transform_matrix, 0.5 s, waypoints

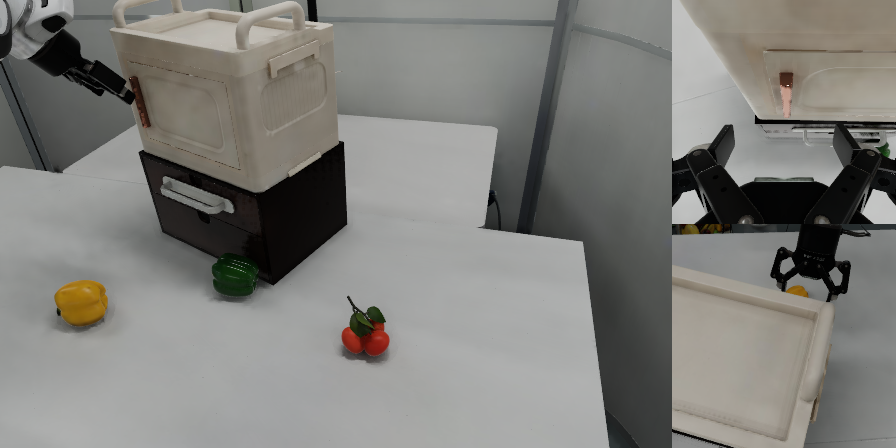R 788 198 351, 62 -11 -78, -18 -98 0, 89. Camera 144 -568 662, 74 38 -56, 42 -90 -5
matrix: 0.766 -0.177 0.618 0.788 -0.140 -0.984 -0.109 0.198 0.628 -0.003 -0.778 0.351; gripper: 0.089

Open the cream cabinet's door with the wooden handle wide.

matrix: 0.748 -0.195 0.634 0.795 -0.148 -0.981 -0.127 0.198 0.647 0.001 -0.763 0.356
